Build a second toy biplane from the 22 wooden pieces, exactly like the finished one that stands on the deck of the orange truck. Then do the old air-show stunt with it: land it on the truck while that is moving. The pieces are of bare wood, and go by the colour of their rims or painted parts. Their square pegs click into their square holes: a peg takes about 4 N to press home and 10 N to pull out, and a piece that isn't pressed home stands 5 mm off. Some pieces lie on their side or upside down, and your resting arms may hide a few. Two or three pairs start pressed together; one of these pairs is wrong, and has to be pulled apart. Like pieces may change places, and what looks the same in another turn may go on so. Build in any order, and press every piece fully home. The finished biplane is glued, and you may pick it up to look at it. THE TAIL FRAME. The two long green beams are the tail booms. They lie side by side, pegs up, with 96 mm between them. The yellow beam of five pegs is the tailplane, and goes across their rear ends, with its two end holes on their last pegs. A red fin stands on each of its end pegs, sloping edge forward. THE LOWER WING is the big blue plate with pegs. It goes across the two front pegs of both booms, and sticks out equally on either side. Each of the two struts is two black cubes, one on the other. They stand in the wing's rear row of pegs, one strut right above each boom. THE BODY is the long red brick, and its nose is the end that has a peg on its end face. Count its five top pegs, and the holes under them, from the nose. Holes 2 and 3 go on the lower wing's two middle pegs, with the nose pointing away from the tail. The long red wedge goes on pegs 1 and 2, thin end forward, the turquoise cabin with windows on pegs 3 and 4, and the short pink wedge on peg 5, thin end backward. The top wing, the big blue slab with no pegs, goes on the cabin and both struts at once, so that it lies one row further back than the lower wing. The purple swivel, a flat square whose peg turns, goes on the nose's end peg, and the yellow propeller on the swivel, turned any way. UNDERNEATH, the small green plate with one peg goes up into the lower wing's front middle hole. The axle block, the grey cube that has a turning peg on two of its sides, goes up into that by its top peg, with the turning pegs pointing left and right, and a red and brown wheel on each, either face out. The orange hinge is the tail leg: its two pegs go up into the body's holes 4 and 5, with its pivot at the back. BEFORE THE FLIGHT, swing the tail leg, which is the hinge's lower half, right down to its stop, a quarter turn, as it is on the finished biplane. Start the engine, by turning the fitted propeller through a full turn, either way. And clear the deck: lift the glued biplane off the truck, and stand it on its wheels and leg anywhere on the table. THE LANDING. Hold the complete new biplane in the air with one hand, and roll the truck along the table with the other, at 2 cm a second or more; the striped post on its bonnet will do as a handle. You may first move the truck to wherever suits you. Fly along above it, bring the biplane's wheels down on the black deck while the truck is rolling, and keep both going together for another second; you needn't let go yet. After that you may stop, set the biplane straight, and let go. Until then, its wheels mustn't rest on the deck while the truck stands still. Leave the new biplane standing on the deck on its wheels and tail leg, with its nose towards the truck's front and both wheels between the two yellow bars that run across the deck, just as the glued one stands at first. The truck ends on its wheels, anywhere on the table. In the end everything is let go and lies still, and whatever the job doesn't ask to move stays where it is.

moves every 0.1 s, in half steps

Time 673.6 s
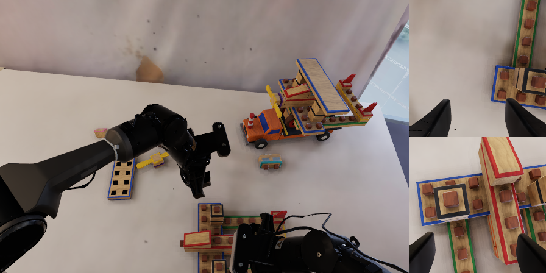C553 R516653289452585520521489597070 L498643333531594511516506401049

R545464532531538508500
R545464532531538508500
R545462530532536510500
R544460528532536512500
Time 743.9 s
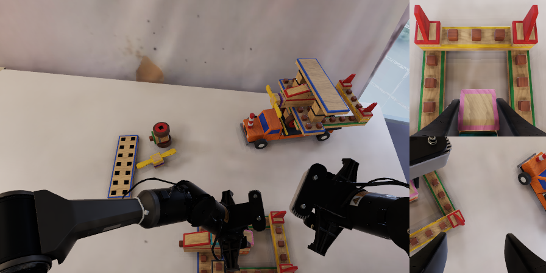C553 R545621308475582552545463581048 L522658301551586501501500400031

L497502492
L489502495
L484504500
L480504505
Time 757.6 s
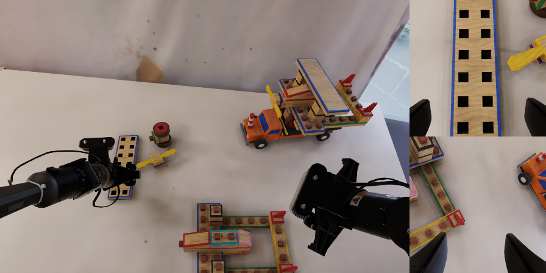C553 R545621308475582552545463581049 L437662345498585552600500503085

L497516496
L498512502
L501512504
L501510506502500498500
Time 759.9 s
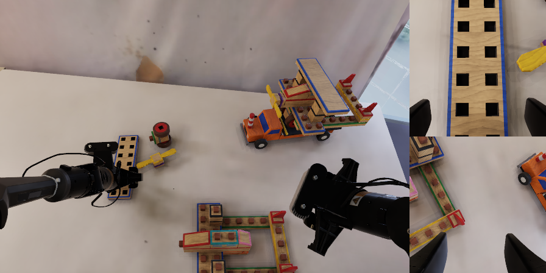C553 R545621308475582552545463581049 L437670347498586551600500504085

L500530514
L498530516
L498526512
L497524510
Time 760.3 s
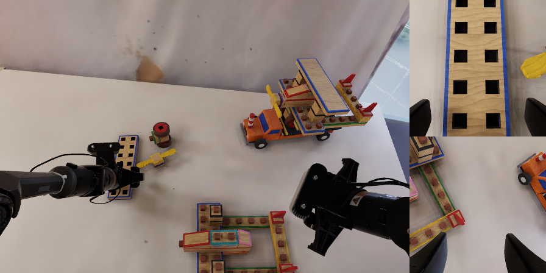C553 R545621308475582552545463581049 L437674350499586551600499504085

L497522508
L497522510
L497522510
L497522508
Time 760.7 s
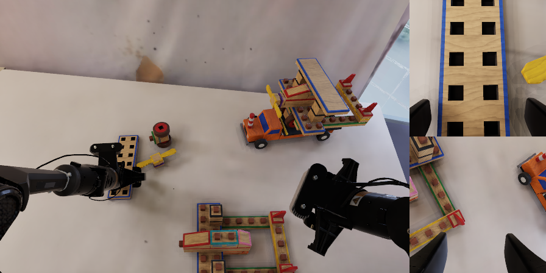C553 R545621308475582552545463581049 L438676351500586551600499503085

L497516505
L496512503
L496508501
L496508501
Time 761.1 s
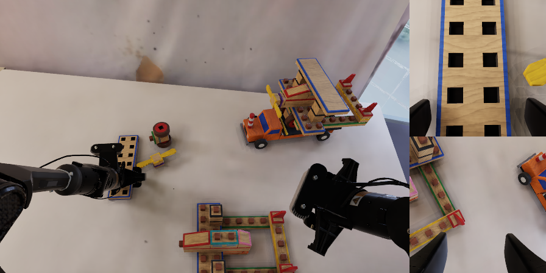C553 R545621308475582552545463581049 L438677352500586551600498503085

L496508501
L496508501
L496506501
hold
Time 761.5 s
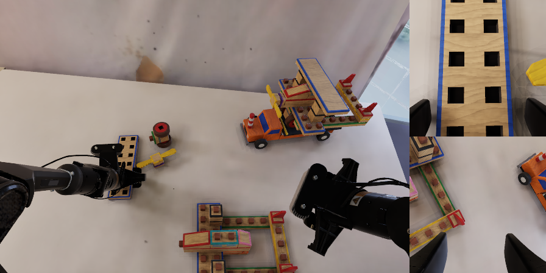C553 R545621308475582552545463581049 L437678352499586551600499503085

hold
hold
hold
R516502512505508495530 L500500500500500500460
R534504524509514491530 L500500500500500500460
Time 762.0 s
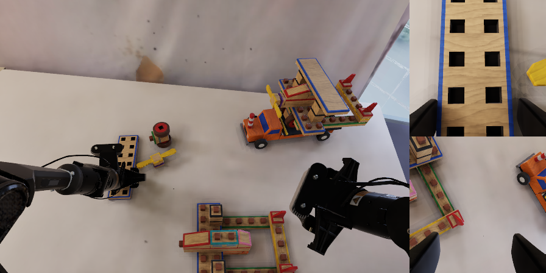C553 R546621308475582552545462581061 L437678352499586551600499503071

R554504537512524486517 L500500500500500500460
R568508543514528482500 L500500500500500500460
R577506548517532479500 L498494500500500502460
R582504551521532479500 L496488503502500502460
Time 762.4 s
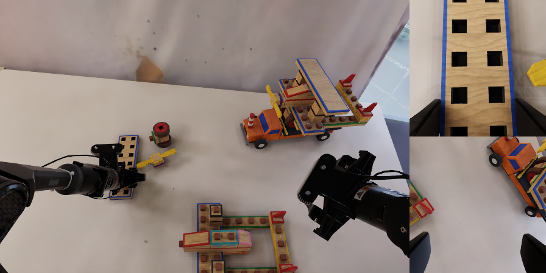C553 R554621315489578561552452570078 L437678352499586551600499503063

R562502540518524483500 L496486503
R560494542522520483500 L496478503
R565488546526520482500 L494468503502498502490
R551490535522516485500 L495470505
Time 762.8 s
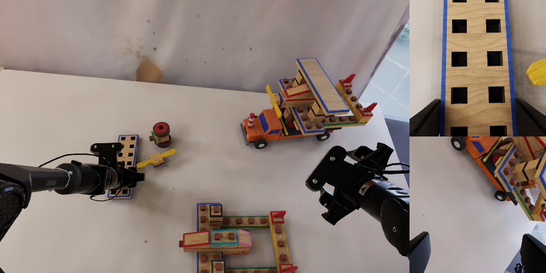C553 R566619323507569572556437555078 L437677351499587550600500503063

R548484540526514484500 L501454506506494497490
R549478548532512482500 L507440507507492493490
R540470555538506483500 L519420509510488486490
R528466555540498484500 L527410508509484481490
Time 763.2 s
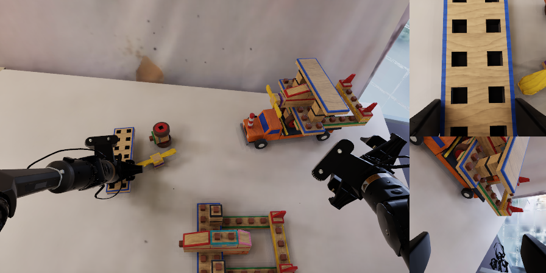C553 R573616329517557581553426541078 L437670353498585552600498507063

R512472541533494489500 L527422504509486481490
R495480535527488492500 L536424497507486477490
R480486531525482494500 L542420494508488473490
R476488530522480495500 L546420496508488471490
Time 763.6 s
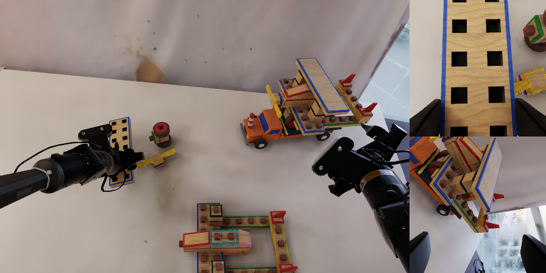C553 R573612336514541590548417530078 L440659353501584555598487518063

R463496523518474500500 L549416491508490469490
R454502516514470502500 L553416487508492467490
R451506511511470505500 L550420485506494469490
R442516504505466507500 L556420480505496465490
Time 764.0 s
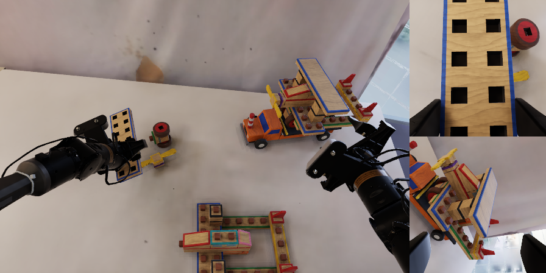C553 R566611340500531595543414528078 L447646351512581557592469525063

R435524497501464508500 L559420476503496463490
R441526494499468508500 L557426476503498465490
R438534486495466509500 L563430471499500464490
R435538479491464511500 L568432466497504462490
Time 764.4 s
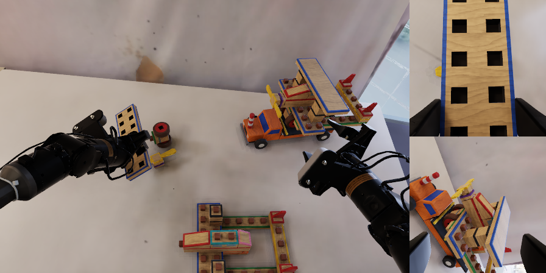C553 R558613340483530594542416534078 L454638348522579557585456529063

R445536479491470511500 L560442470495504466490
R442542472487470512500 L566446465493506465490
R441546466484468512500 L571448460489508463490
R451540468483474510500 L560456468492508471490
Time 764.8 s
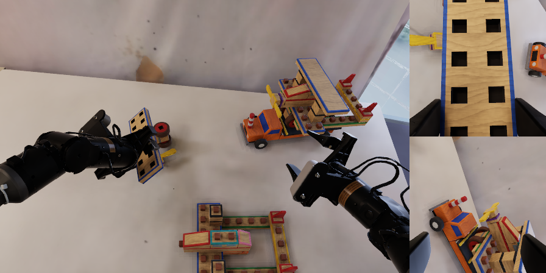C553 R549619336466533588540420546078 L463632342537578551576443533063

R450544460481472511500 L566460465490510469490
R447548455477470511500 L571462460487510467490
R456542462481476511500 L560466468490508473490
R455546454477474511500 L564470465486510472490
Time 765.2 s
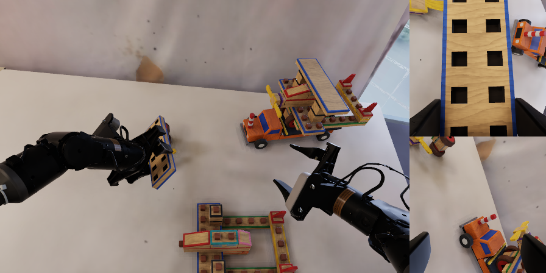C553 R541624330451539578536428559078 L473629336550576542567436536063

R454548448473474512500 L570474462482512468490
R463542455477478509500 L558478470486510474490
R463542453475478509500 L566486467480510474490
R463542449473478510500 L572490464476512473490
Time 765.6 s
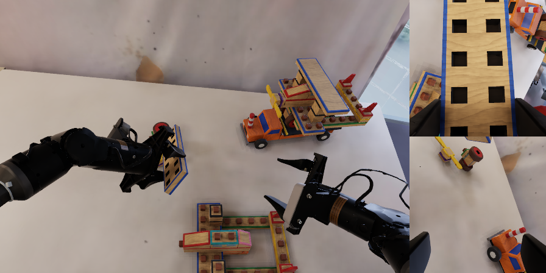C553 R534630323438544565531438572078 L482627331562572531559431542063

R458544459475482507500 L579496461470512470490
R456544474481486507500 L583498458467514466490
R470532488488492504500 L583500460465512466490
R483520492494496501500 L582502463465510466490
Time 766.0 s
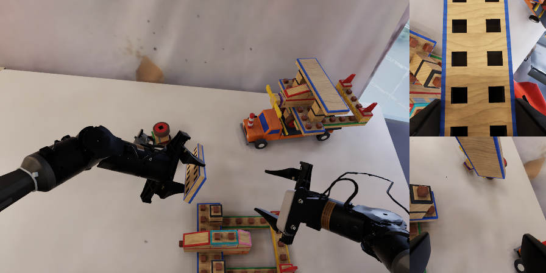C553 R529635319432548556528446579078 L494629325574566513550433554063

R494510497 L580502467463508467490
R497508496 L579500469463508467490
R499508496 L573496474465506466490
R499508496 L566492479470504470490
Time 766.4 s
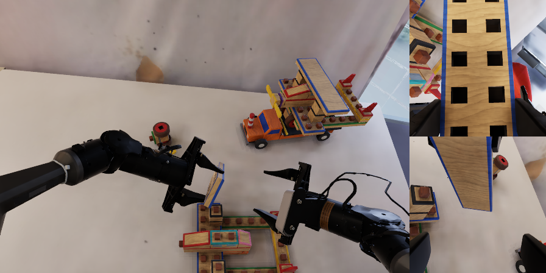C553 R528636319432548556528446580078 L505632321583556500541439568063

R500506498 L554486484478502473490
R500504498 L547484488483502476490
L541484490485502478490
L535484491487502480490
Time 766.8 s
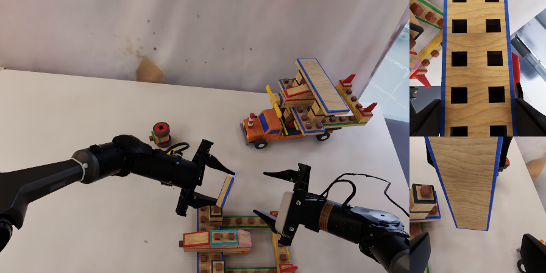C553 R528636319433548556528447580078 L511633321588547495535444575063

L531484492489502481490
L523482493494502487490
L523482493494502487490
L525482493494502485490
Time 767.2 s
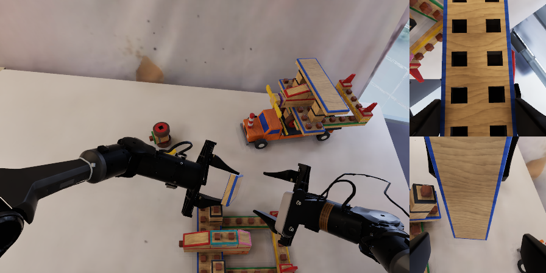C553 R528637319433548556528447580078 L514634321590543493531446578063

L527482492492500483490
L523482493494502485490
L517482494496502488490
L513482492501502492490
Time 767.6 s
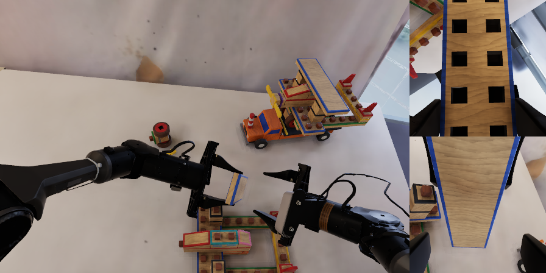C553 R528637319433548556528447580078 L516634321592539493528448581063

L511480492501502492490
L509480493501502492490
L507480493503502494490
L507484493501504494490
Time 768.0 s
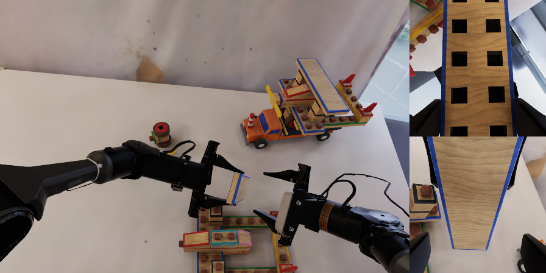C553 R528637319433548556528447580078 L516633320592538492528448581063

L505488493
L503490495
L502494498
hold
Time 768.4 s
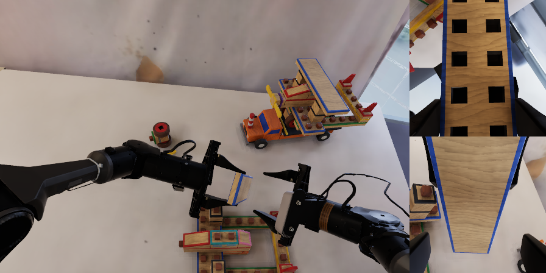C553 R528637319433548556528447580078 L517632320593536491528447580063

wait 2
R485510508496500501500
R474518514494498501500
R478516513
R480512519
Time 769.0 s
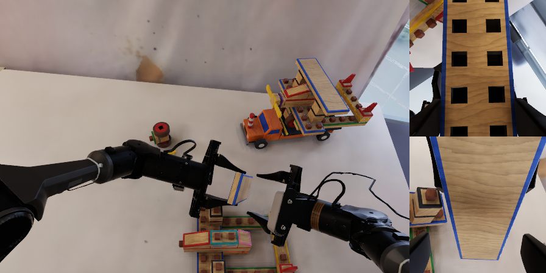C553 R525640319432550553527450582078 L517632320593536491528447580063

R481508523
R481508525
R485504522
R487502520
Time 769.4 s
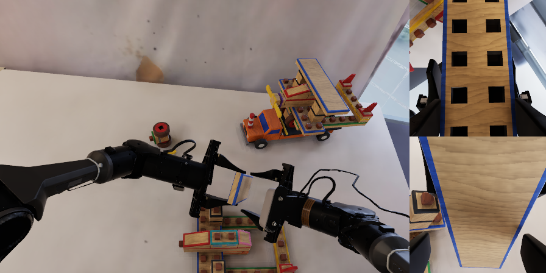C553 R522642322432550553527450582078 L517632320593536491528447580063

R488502518
R488502518
R488502518
R488500516
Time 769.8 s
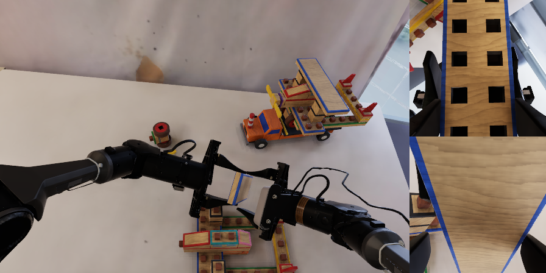C553 R520643323432550553527450582078 L517632320593536491528447580063

R492498513
R495496511
R499494508
R499494508
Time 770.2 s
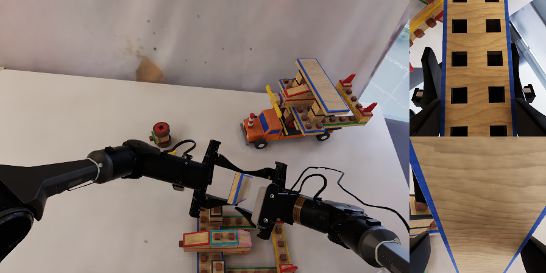C553 R519644324432550553527450582078 L517632320593536491528447580063

R499492508
R499492506
R501494504
hold
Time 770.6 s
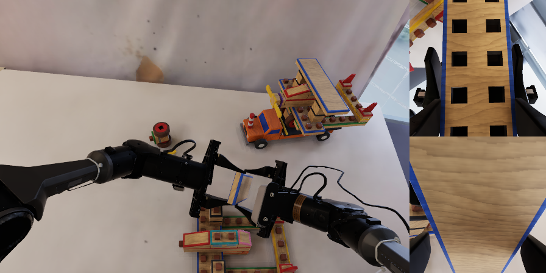C553 R519643325432550554527449582078 L517632320593536491528447580063

hold
hold
R500500500500500500460
R500500500500500500460
R500500500500500500460
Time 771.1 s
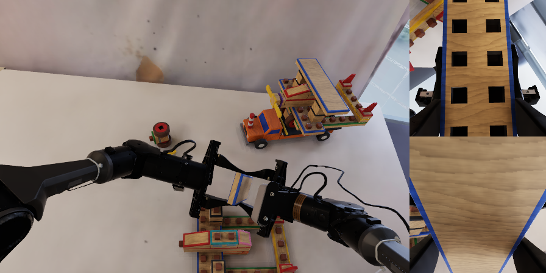C553 R519643325432550554527449581063 L517632320593536491528448580063

R500502498500500500460
R500502498500500500460
R500502498500500500460
R500502500 L498502502500498502519
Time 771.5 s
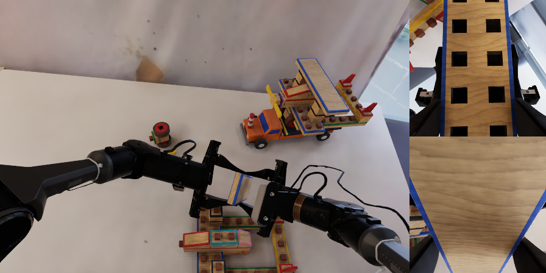C553 R519643325432550554527449581063 L517632320593536491528447580064

R500500500 L498504502500498502519
L479498507500498502516
L459496510
L438490517501494504500
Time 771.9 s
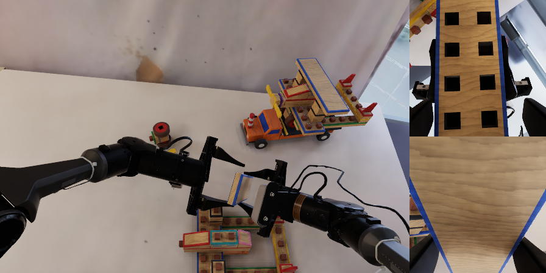C553 R519643325432550554527448581063 L514628321594534492527445579081

L422490523501490504500
L434498517499490504500
R504496499502500498490 L434498521499486504500
R508492501505498495490 L431494526501482504500
